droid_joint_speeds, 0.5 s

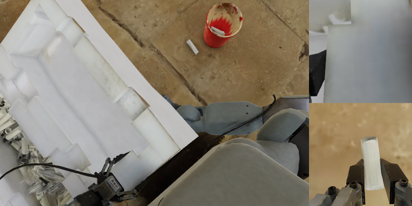R joints -67 56 -18 98 53 -22 38, 366 -139 72, 57 8 -82, 15 -99 0, 19. L joints 101 -35 -52 -139 -33 16 68, 179 54 492, -2 -92 -40, -100 3 -2, 82. Camera 143 30 1331, 16 -14 -98, -65 -76 0

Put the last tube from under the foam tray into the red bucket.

[-0.02, -0.14, 0.07, 0.06, 0.07, -0.02, -0.08, 1.00, 0.00, 0.00, 0.00, 0.00, 0.00, 0.00, 0.00, 0.30]
